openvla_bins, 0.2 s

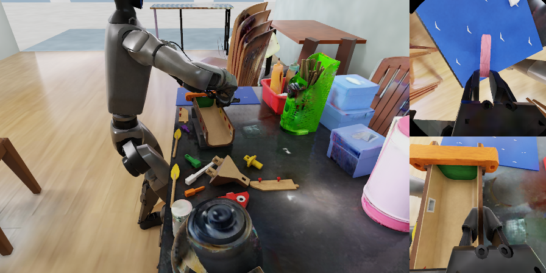R 59 -119 984, -13 26 96, 98 -10 16, 8. L -116 -270 1291, 30 89 35, -44 46 -77, 16. Camera 519, 0 -84 -54

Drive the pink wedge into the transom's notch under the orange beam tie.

128 128 128 128 128 128 0 136 130 112 125 145 136 0
